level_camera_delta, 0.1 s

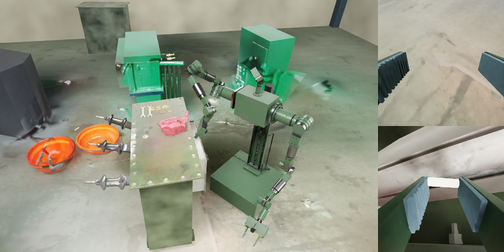R 56 1271 1605, -42 90 11, -17 4 -98, 34. L 423 1768 1036, -51 66 -56, -72 4 69, 86. Base. Head -43 36. Camera 1218, 0 59 81, 100 0 0

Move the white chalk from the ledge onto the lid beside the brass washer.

R502460573514502502466 L500500500500500500500 B500500501 E501500
